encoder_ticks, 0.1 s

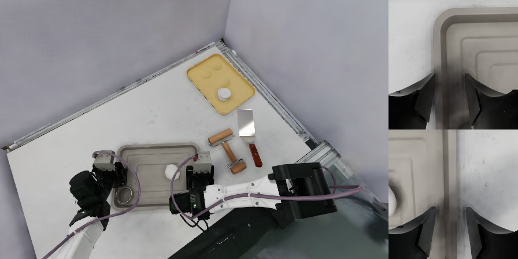R joints 64 109 65 -49 41 97, 219 -62 23, 57 -34 -75, -53 -85 -3, 46. L joints -10 105 49 16 19 15, 419 190 24, 65 -43 -62, -54 -84 1, 46. Camera 158 -2 759, 30 -20 -93, -55 -84 0
2778,3293,2791,1489,2518,3156,46,1933,3248,2602,2230,2260,2214,46

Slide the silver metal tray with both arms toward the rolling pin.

2778,3275,2808,1450,2507,3148,45,1943,3168,2635,2097,2256,2224,46
